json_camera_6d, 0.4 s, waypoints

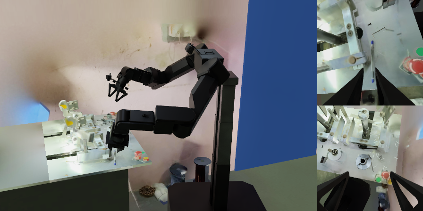R -264 -48 2048, -49 87 0, -51 -29 81, 99. L -206 207 1633, -25 65 72, 97 16 19, 27. Base. Camera 812, 0 -94 -34
{"right": {"position": [-0.264, -0.048, 2.048], "rotation": [-0.707, -0.398, -0.584, -0.509, -0.286, 0.812], "gripper": 0.099}, "left": {"position": [-0.206, 0.207, 1.633], "rotation": [-0.014, -0.740, 0.672, 0.969, 0.156, 0.191], "gripper": 0.027}, "base": [0.000, 0.000, 0.000]}

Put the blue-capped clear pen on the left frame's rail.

{"right": {"position": [-0.265, -0.048, 2.048], "rotation": [-0.707, -0.398, -0.584, -0.509, -0.285, 0.812], "gripper": 0.099}, "left": {"position": [-0.207, 0.216, 1.638], "rotation": [-0.013, -0.737, 0.676, 0.971, 0.153, 0.185], "gripper": 0.028}, "base": [0.000, 0.000, 0.000]}
